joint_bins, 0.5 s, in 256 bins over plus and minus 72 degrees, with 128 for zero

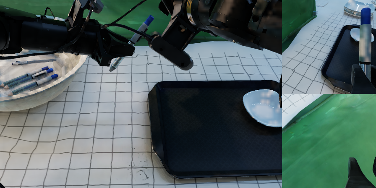R joints 44 98 -89 -52 36 -81, 438 -23 298, 88 19 -44, 10 82 56, 26. L joints -7 102 -74 -79 57 101, 416 67 221, 34 -86 -38, -92 -39 7, 13. Camera 9 48 518, 67 -3 -74, -1 -100 3

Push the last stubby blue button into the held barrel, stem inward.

120 118 134 140 125 113 68 140 130 121 144 131 125 0
